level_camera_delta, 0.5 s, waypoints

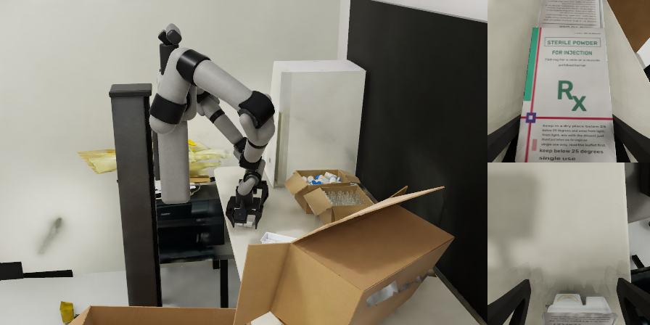R 4 841 1692, 2 99 13, -99 0 14, 73. L 27 847 1859, -10 67 -74, -99 0 13, 70. Camera 866, 0 34 94, 100 0 0

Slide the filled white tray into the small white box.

R502499493534500494486 L500500500500500500497
